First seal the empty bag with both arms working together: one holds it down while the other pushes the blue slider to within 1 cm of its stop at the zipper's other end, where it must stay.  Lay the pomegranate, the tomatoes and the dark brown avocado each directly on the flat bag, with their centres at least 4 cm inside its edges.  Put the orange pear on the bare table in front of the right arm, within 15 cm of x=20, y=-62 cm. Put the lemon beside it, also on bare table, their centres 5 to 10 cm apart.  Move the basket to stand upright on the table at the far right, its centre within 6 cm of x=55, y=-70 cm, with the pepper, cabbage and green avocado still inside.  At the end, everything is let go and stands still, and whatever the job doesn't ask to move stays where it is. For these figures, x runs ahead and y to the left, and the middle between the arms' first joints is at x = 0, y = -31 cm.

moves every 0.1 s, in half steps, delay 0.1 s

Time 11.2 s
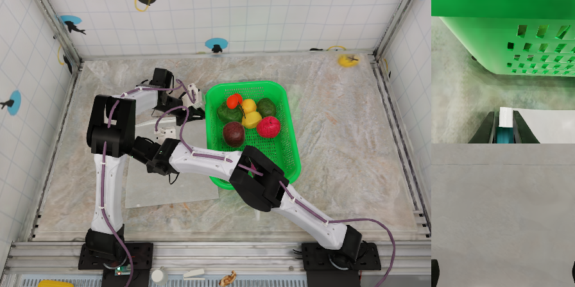C560 R457738369496583555599496512096 L486731411579561505506501400010

R505520486496498498500 L490496501
R503522482496498498500 L478496500
R503522482496498498500 L464496498
R503522482494498496500 L454496497
R505522484494498496500 L452496495
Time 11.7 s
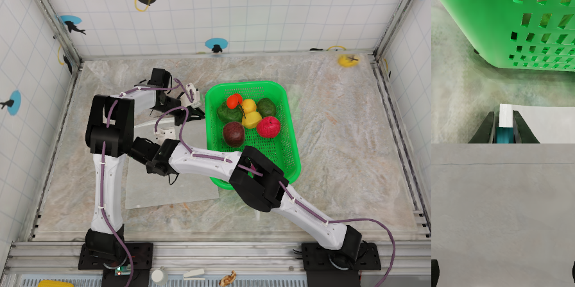C560 R457738368496583555599496512096 L484731412579561505507499400010

R507522486494498496500 L454494495506504500491
R509522489494500496500 L466496496510506501491
R511522491494500496500 L476494496510506501491
R511522491494500496500 L484496497512506501491
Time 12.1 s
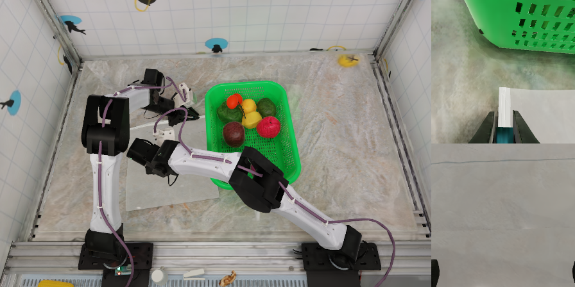C560 R456738368496583555599497513096 L479731411580561504509496400010

R511522491494500496500 L488494497512506501491
R511520491494500496500 L488496499512506501491
R511520491496500496500 L488496499512506501491
R511520491496500496500 L490496499512506501491
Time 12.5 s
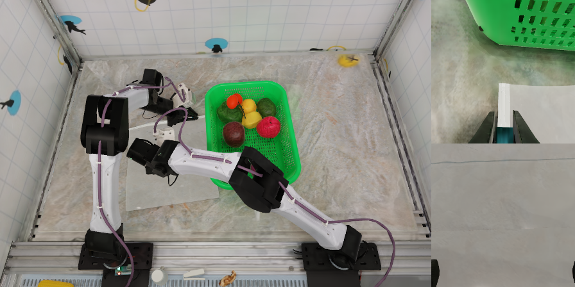C560 R456738368496583555599497513096 L478731411580561504508496400010

R511520491494500496500 L496496500510504501491
R511520491494500496500 L500496500508504501491
R511520491496500496500 L504496500508504501491
R511520491496500496500 L508496503506504500491
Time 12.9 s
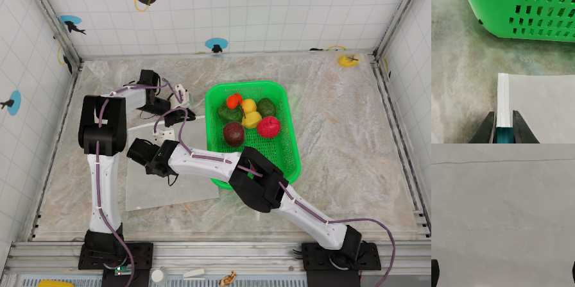C560 R456738368496583555599497513096 L476731411579561505508498400010

R511520491494500496500 L508496503
R511520491494500496500 L508496503
R511520491494500496500 L508496503
R511520491494500496500 L508496503
R511520491494500496500 L506496502
R511520491494500496500 L504496502
R515524493496500496500 L488496501
R520526495496500496500 L474496498
